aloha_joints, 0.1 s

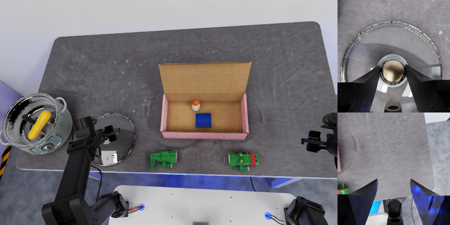R joints -21 58 55 -63 -5 -10, 215 -374 173, 41 -7 -91, -18 -98 0, 58. L joints 19 73 37 -26 2 0, 275 395 61, 46 13 -88, 32 -95 3, 46. Camera -13 2 944, 40 14 -91, 4 -99 -13
[0.328, 1.271, 0.650, -0.452, 0.036, -0.006, 0.52, -0.365, 1.020, 0.966, -1.098, -0.081, -0.175, 0.66]

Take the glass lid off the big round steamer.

[0.329, 1.278, 0.643, -0.456, 0.010, -0.001, 0.00, -0.365, 1.020, 0.966, -1.098, -0.081, -0.175, 0.66]
